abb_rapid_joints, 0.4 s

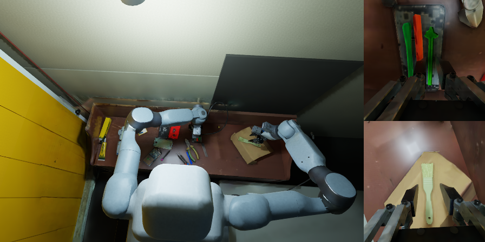R joints 38 11 -99 87 34 -8 -54, 407 -419 125, 10 33 -94, 96 -30 0, 38. L joints -15 -88 87 -65 12 -18 59, 462 -72 19, 1 0 -100, -3 100 0, 16. Camera 35 -7 1331, 36 2 -93, 6 -100 0
T_ROB_R: MoveAbsJ [37.9,11.3,-98.9,86.7,33.6,-8.5,-54.2], vmax, fine, tool0;
T_ROB_R: g_MoveTo 37.8;
T_ROB_L: MoveAbsJ [-15.2,-87.8,86.5,-65.4,12.4,-18.3,59.3], vmax, fine, tool0;
T_ROB_L: g_MoveTo 15.9;

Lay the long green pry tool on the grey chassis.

T_ROB_R: g_MoveTo 38.3;
T_ROB_L: MoveAbsJ [-16.5,-85.8,83.0,-68.8,12.4,-18.3,63.0], vmax, fine, tool0;
T_ROB_L: g_MoveTo 15.8;
